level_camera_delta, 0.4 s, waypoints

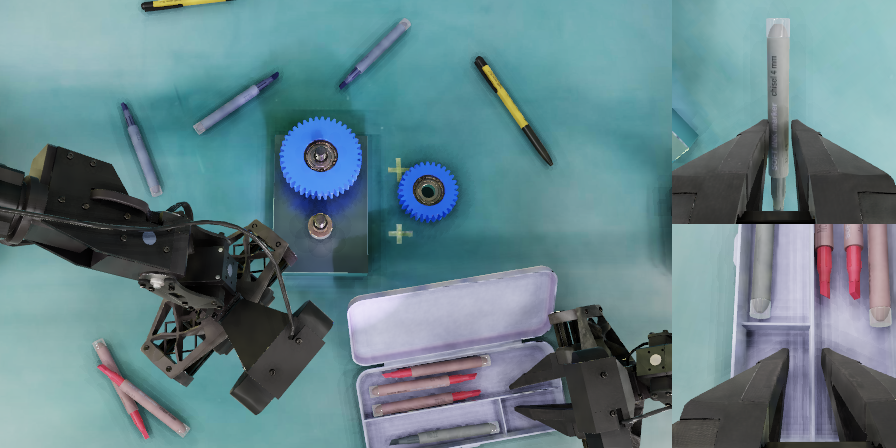R 209 787 -14, -67 73 -13, -18 1 98, 16. L -72 745 55, 21 96 -20, -64 -2 -77, 10. Camera 804, 2 98 21, 100 -2 0

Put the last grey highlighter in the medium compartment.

R501503503500501499499 L539476483500483499490
